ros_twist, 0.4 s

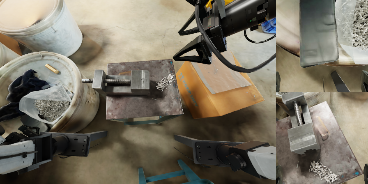R 304 -99 217, 9 68 -73, 96 -24 -11, 97. L 8 490 -22, 28 35 -89, 80 -60 2, 98. Camera 88 4 445, 30 4 -95, 5 -100 -2

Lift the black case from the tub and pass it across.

right_twist: {linear: {x: 0.000, y: 0.000, z: 0.001}, angular: {x: 0.00, y: 0.00, z: 0.00}}
right_gripper: {position: 0.098}
left_twist: {linear: {x: 0.008, y: 0.013, z: -0.015}, angular: {x: 0.00, y: -0.01, z: -0.01}}
left_gripper: {position: 0.098}
